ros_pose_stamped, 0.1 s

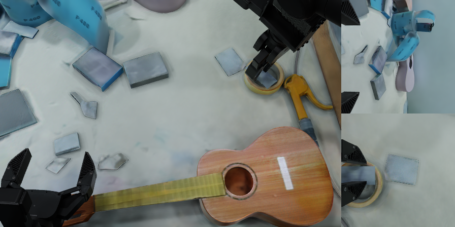R 571 -204 46, 7 6 -100, 60 -80 -1, 33. L 370 233 140, 95 -12 -29, -13 -99 0, 108. Camera 133 39 781, 42 -3 -91, -6 -100 0
right_pose: {position: {x: 0.5711, y: -0.2041, z: 0.0463}, orientation: {x: -0.948, y: -0.315, z: -0.045, w: 0.018}}
right_gripper: {position: 0.0331}
left_pose: {position: {x: 0.3704, y: 0.2329, z: 0.1404}, orientation: {x: 0.802, y: -0.050, z: 0.594, w: 0.040}}
left_gripper: {position: 0.1080}

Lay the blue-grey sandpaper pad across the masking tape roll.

right_pose: {position: {x: 0.5694, y: -0.2054, z: 0.0368}, orientation: {x: -0.948, y: -0.314, z: -0.042, w: 0.017}}
right_gripper: {position: 0.0000}
